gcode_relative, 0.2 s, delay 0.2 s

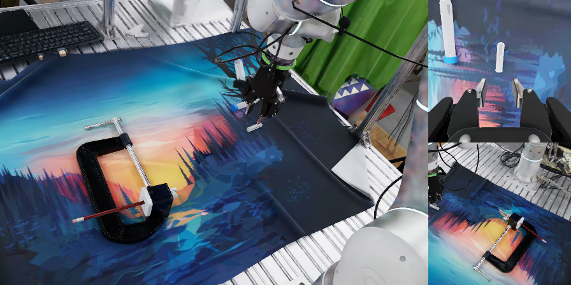R 526 -263 74, -1 1 -100, -99 -16 0, 39. Camera -19 437 815, 48 -51 -71, -53 -82 22

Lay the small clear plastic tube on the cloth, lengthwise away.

G91 G1 X0.0 Y-1.1 Z-0.1 A0.0 B0.0 C-0.2 S38.1
